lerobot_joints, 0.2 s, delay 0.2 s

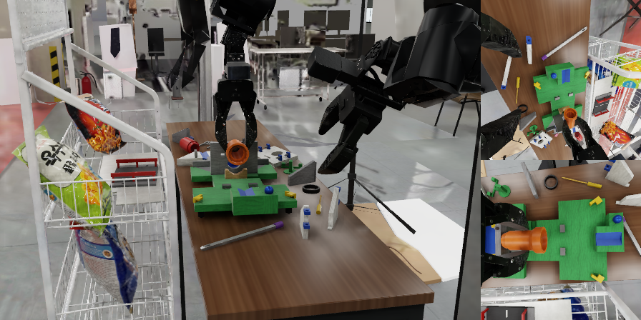R joints 61 -175 -29 -89 -92 31 24, 462 -100 114, 0 5 -100, 99 -11 -1, 40. L joints 0 50 -1 -121 114 68 36, 357 153 162, 31 -56 -77, -28 -82 49, 92. Camera 698 1046 438, -20 -94 -29, -98 21 0
{"right_j1.pos": 60.9, "right_j2.pos": -174.6, "right_j3.pos": -29.3, "right_j4.pos": -89.3, "right_j5.pos": -92.0, "right_j6.pos": 30.8, "right_j7.pos": 23.9, "right_grip.pos": 43, "left_j1.pos": -0.4, "left_j2.pos": 50.2, "left_j3.pos": -1.3, "left_j4.pos": -120.9, "left_j5.pos": 114.4, "left_j6.pos": 67.6, "left_j7.pos": 35.7, "left_grip.pos": 100}

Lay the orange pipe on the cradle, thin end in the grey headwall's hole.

{"right_j1.pos": 65.3, "right_j2.pos": -172.8, "right_j3.pos": -32.9, "right_j4.pos": -87.5, "right_j5.pos": -88.4, "right_j6.pos": 33.2, "right_j7.pos": 22.7, "right_grip.pos": 22, "left_j1.pos": -0.4, "left_j2.pos": 50.2, "left_j3.pos": -1.3, "left_j4.pos": -120.9, "left_j5.pos": 114.4, "left_j6.pos": 67.6, "left_j7.pos": 35.7, "left_grip.pos": 100}
